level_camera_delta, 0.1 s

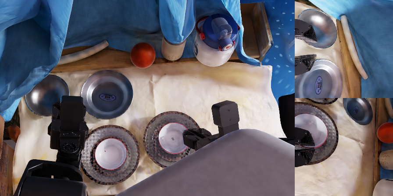R 111 842 207, -36 79 49, 92 20 35, 4. L -213 813 281, -19 61 77, 96 27 3, 27. Camera 887, 0 94 34, 100 0 0

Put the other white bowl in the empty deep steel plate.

R499506498500500500496 L500500500500500500501
